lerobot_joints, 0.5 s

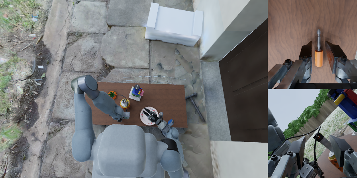R joints 80 -68 -146 97 54 -6 -67, 279 -113 345, 58 79 18, 64 -30 -71, 42. L joints -32 -79 123 -116 -92 29 -19, 232 94 162, 0 0 -100, -100 1 0, 21. Camera 70 -38 1529, 31 1 -95, 3 -100 0
{"right_j1.pos": 80.4, "right_j2.pos": -68.5, "right_j3.pos": -145.9, "right_j4.pos": 97.1, "right_j5.pos": 53.7, "right_j6.pos": -6.0, "right_j7.pos": -67.1, "right_grip.pos": 41, "left_j1.pos": -32.3, "left_j2.pos": -79.5, "left_j3.pos": 122.7, "left_j4.pos": -116.1, "left_j5.pos": -92.1, "left_j6.pos": 29.3, "left_j7.pos": -19.3, "left_grip.pos": 21}

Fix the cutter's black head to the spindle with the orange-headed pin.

{"right_j1.pos": 79.1, "right_j2.pos": -68.5, "right_j3.pos": -145.8, "right_j4.pos": 99.6, "right_j5.pos": 51.4, "right_j6.pos": -4.6, "right_j7.pos": -65.3, "right_grip.pos": 34, "left_j1.pos": -34.0, "left_j2.pos": -78.9, "left_j3.pos": 122.2, "left_j4.pos": -117.6, "left_j5.pos": -92.6, "left_j6.pos": 29.9, "left_j7.pos": -19.2, "left_grip.pos": 0}
